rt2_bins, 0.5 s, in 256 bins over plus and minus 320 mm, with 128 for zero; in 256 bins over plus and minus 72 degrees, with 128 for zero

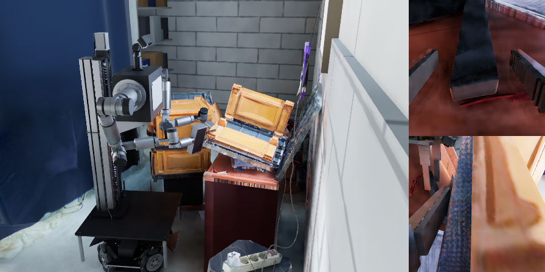R 369 152 146, 60 80 -6, 23 -10 97, 40. L 512 319 16, 77 -54 -35, -57 -82 0, 56. Camera 509 -1778 840, -9 93 -34, 100 10 0

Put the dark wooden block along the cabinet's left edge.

0 128 128 128 128 128 128 255 129 128 128 128 127 128 253
